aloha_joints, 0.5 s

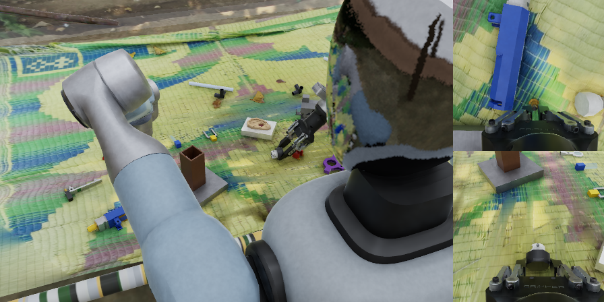R joints 19 55 -75 38 56 10 -68, 626 -195 14, 5 69 -72, 99 -10 -3, 36. L joints -49 -79 130 -55 93 -33 -47, 618 220 20, 1 3 -100, 89 45 2, 11. Camera -243 272 883, 71 -24 -66, -32 -95 0
[-0.858, -1.387, 2.266, -0.965, 1.626, -0.568, -0.820, 0.10, 0.330, 0.965, -1.313, 0.657, 0.976, 0.178, -1.186, 0.34]

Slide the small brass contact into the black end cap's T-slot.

[-1.032, -1.299, 2.239, -1.157, 1.619, -0.509, -0.865, 0.00, 0.363, 0.900, -1.274, 0.786, 1.044, 0.134, -1.206, 0.00]
